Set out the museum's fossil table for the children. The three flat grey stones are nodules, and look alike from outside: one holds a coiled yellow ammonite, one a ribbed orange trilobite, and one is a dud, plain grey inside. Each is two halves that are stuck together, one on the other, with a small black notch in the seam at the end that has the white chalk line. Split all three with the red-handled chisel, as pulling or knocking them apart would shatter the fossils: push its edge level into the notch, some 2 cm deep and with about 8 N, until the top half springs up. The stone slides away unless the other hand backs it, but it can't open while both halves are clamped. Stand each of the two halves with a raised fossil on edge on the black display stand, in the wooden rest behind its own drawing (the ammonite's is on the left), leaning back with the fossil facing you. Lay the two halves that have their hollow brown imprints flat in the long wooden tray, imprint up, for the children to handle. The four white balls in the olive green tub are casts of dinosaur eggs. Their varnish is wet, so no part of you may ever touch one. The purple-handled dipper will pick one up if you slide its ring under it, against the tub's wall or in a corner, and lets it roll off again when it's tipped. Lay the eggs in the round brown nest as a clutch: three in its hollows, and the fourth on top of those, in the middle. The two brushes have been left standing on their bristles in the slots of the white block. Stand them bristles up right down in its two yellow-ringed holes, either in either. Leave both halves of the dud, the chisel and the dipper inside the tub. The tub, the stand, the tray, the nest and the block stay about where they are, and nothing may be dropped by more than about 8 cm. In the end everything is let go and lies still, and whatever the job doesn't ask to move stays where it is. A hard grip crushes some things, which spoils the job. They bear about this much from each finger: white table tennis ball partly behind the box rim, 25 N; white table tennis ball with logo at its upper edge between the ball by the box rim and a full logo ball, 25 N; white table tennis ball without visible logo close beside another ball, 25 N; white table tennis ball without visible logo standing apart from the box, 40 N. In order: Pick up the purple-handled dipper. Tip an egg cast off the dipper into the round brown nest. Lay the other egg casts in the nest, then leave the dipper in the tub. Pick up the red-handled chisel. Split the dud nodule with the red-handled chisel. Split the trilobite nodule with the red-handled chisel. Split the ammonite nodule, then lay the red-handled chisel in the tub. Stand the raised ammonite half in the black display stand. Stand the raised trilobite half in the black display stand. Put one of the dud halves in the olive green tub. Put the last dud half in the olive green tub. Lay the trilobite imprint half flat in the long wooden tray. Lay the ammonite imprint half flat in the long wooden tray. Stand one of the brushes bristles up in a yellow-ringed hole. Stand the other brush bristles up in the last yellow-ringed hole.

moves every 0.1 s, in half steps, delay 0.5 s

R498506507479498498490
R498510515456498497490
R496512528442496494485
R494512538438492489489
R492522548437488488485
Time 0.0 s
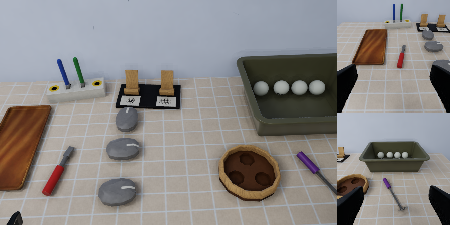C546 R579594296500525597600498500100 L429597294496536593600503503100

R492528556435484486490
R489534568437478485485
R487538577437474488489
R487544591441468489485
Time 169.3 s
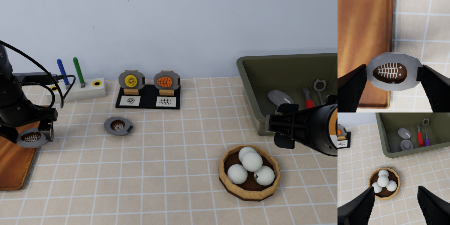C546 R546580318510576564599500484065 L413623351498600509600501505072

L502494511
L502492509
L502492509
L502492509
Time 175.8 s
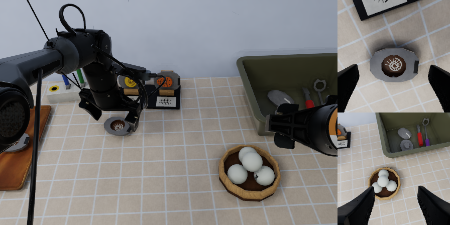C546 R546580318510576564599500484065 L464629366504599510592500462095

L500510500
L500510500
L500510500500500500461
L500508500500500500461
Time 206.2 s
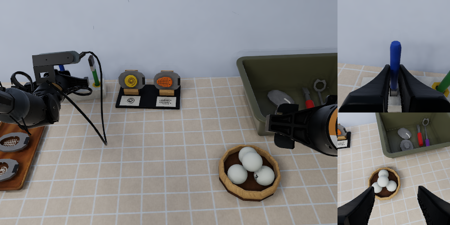C546 R546580318510576564599500484065 L427612399488533594599501513011

L545556390429564571490
L547564383426572576490
L548562382428578578490
L550560380426584576490
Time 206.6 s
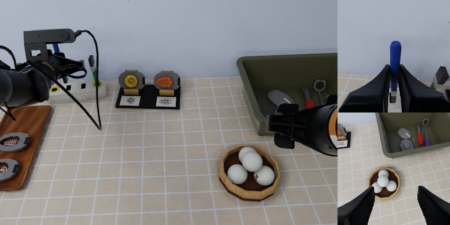C546 R546580318510576564599500484065 L429600395492539592600507506011

L548558382425588578490
L544552383426592579490
L541550386423596579490
L537556384419596580490
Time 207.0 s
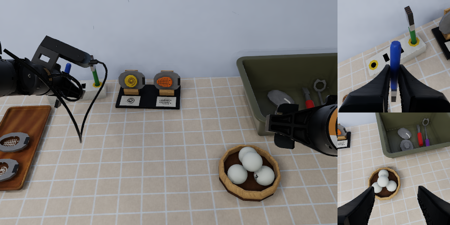C546 R546580318510576564599500484065 L437611376501573569583537459011

L526556402429580571490
L516552423443564559490
L503544456466536534490
L498538480484518518490
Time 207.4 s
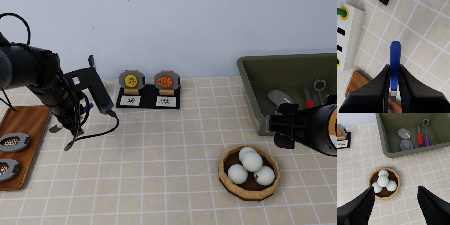C546 R546580318510576564599500484065 L446620357492594533531534411011

L493526495494506508490
L494518500500504506490
L496510501
L496504501
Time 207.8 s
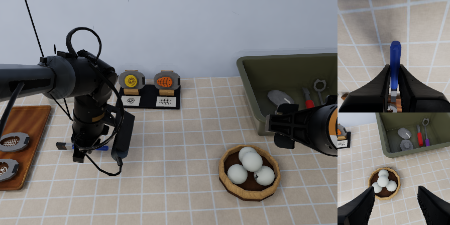C546 R546580318510576564599500484065 L451629343470595507486503401011

L496504498500502503526
L497504497500502503526
L497504497499502501519
L499504499
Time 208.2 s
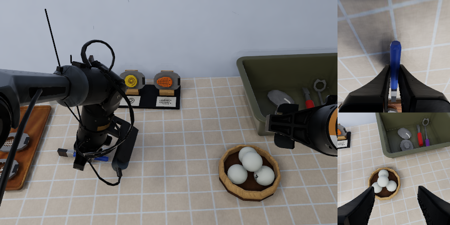C546 R546580318510576564599500484065 L450632342467594506484501401011

hold
hold
hold
L497468500503480494500
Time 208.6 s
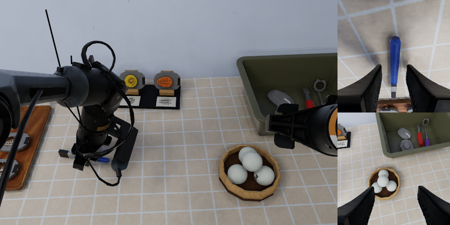C546 R546580318510576564599500484065 L450632342467594506483501401035

L496434498509462489500
L496438498512442483500
L496454501513430482500
L496474501514426479500
L497484500512424478500
L499484501511424479500
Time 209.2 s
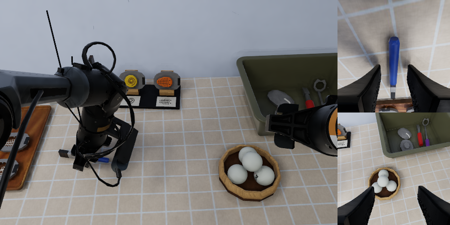C546 R546580318510576564599500484065 L449630342467594505488501401035

L500484503509424481500
L501482504509424481500
L500482503509424481500
L500484503506422480500
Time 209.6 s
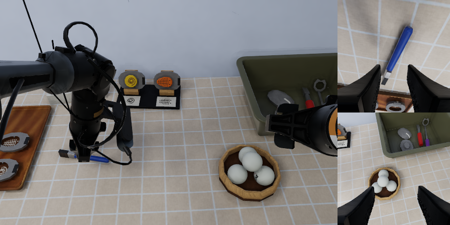C546 R546580318510576564599500484065 L449626342474597501526508404035

L501484504505422482500
L501482504504422480500
L501482504502424482500
L501482504499424482500
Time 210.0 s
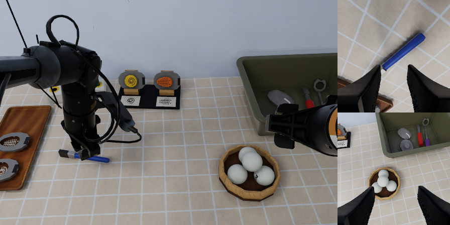C546 R546580318510576564599500484065 L448626342483598497563509423035

L501482504498424483500
L501482504498424483500
L501484504498424483500
L501484504495424483500
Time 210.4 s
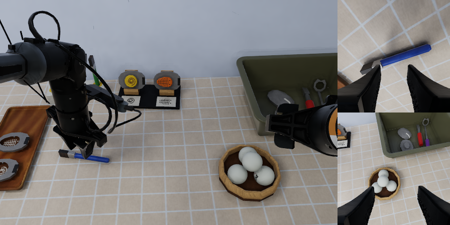C546 R546580318510576564599500484065 L448626343493600494590504456035

L501486504492424483500
L501486504491424481500
L501486504489424483500
L501486501487426482500
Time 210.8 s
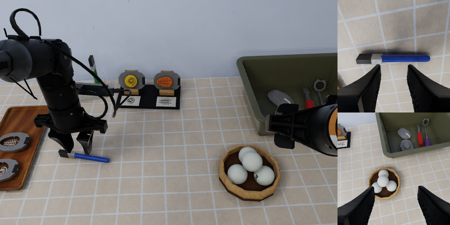C546 R546580318510576564599500484065 L447625343503600491600497495035

L501488499484426482500
L501490499484426482500
L501492499481426482500
L500490500474406478500
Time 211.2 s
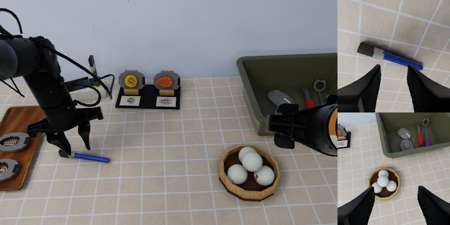C546 R546580318510576564599500484065 L447624344514599491593490536035

L499490501464388473500
L503498500467404476500
L508506500475432482500
L513510499486466488500
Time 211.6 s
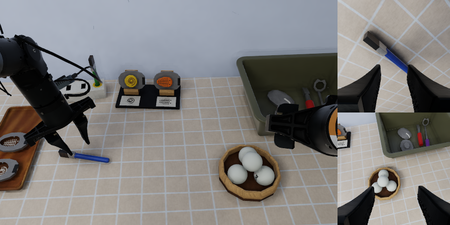C546 R546580318510576564599500484065 L446624344524597491570489571035

L514510501495484491500
L508504503499492496500
L504500504500494497500
L504496504
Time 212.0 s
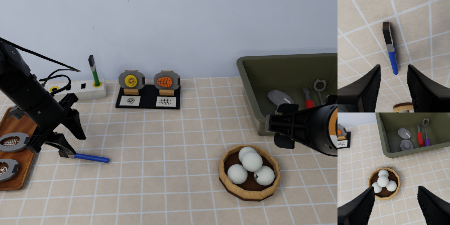C546 R546580318510576564599500484065 L446624344538592492524498597035

L506496503
L504496502
L504496502
L504496502
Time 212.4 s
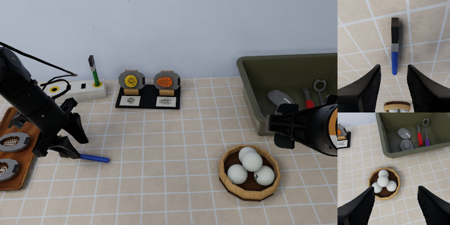C546 R546580318510576564599500484065 L447625344540591492519500598035

L503498503
hold
hold
hold
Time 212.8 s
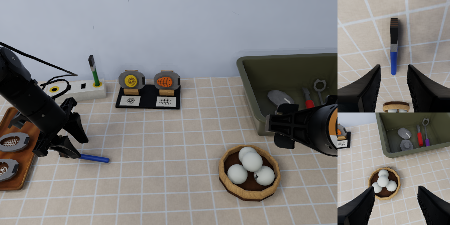C546 R546580318510576564599500484065 L447625344541591492518500598035

hold
L504516499
L509532498
L513538496
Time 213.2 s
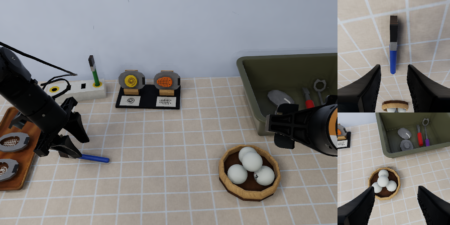C546 R546580318510576564599500484065 L447625344542591493517500599035

L513538496
L513528496
L510520496
L506512497
L504506496
L504504496
L504504496
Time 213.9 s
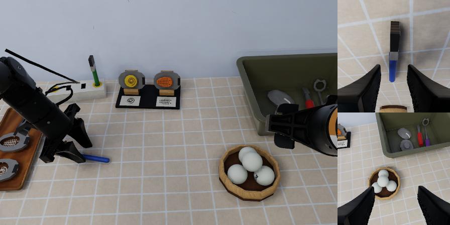C546 R546580318510576564599500484065 L449631344541591493515500599035

hold
hold
hold
hold
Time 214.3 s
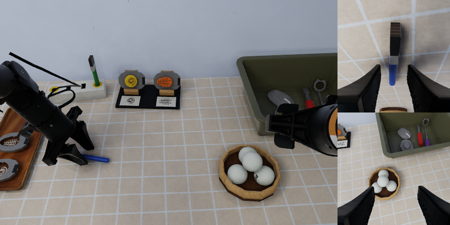C546 R546580318510576564599500484065 L449632344541591493515500599035

L500500500500500500464
L500500500500500500464
L500500500500500500479
L500500500500500500490
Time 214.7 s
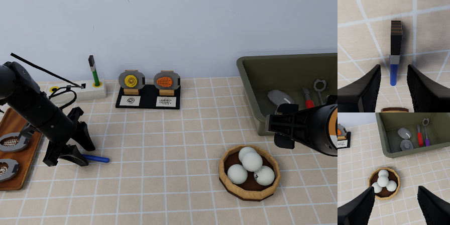C546 R546580318510576564599500484065 L449632343541591493516500599035

L500500500500500500490
L500500500500500500490
L494458505506504503490
L491414511513506505490
